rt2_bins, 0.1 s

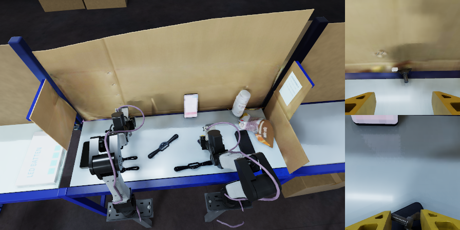R 322 -177 39, 80 8 -60, 9 -100 0, 25. L 464 255 61, 84 0 -55, 0 -100 0, 49. Camera -158 28 970, 57 -3 -82, -8 -100 -2

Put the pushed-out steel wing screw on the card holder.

0 128 128 126 128 128 128 193 128 128 128 128 128 128 122
